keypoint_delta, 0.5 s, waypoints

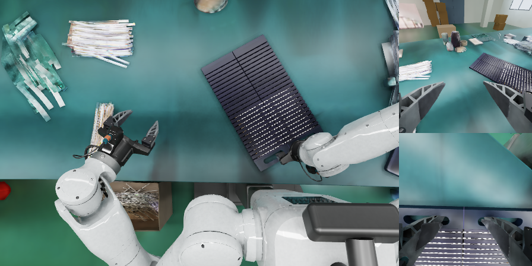R 281 898 37, -5 100 9, -88 0 -48, 79. L -206 658 112, 34 57 75, 92 -3 -40, 79. Camera 912, -6 99 11, 100 6 0

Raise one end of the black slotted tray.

R502500501463500482533500520
